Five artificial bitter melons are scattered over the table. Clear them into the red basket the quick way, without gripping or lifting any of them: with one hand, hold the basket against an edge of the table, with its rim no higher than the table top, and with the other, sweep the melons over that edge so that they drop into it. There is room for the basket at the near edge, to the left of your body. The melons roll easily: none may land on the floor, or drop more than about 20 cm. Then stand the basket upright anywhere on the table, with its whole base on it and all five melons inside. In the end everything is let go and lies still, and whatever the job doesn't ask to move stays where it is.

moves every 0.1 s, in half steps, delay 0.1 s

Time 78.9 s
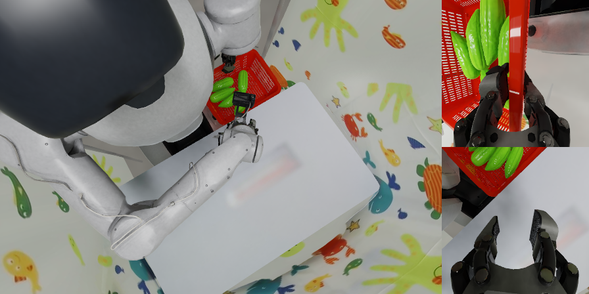C580 R521694306511588547598498481049e453632227 L508752387484578439450547573012e493626409

L498460506
L498422513
L497402515498502499490
L497402515
L494402515
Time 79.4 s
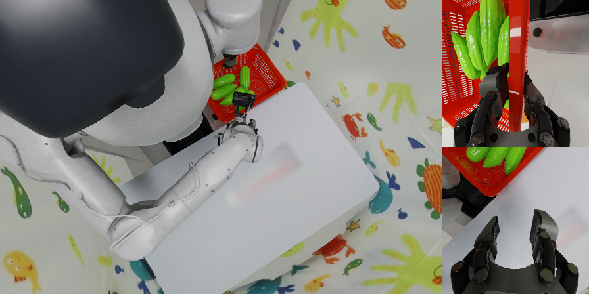C580 R521694306511588547598498481049e453632227 L508733387485576437451550572012e486614409

L498402513
L501402506e386470456
L510404500e377492445
L516444502
L509482509
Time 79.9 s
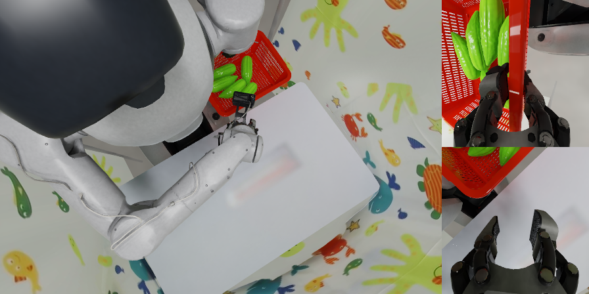C580 R521694306511588547598498481049e453632227 L510714385485577438452549572012e473605405

L496500512
L495500511
L495500511
L495500511
L497500508
L497500508
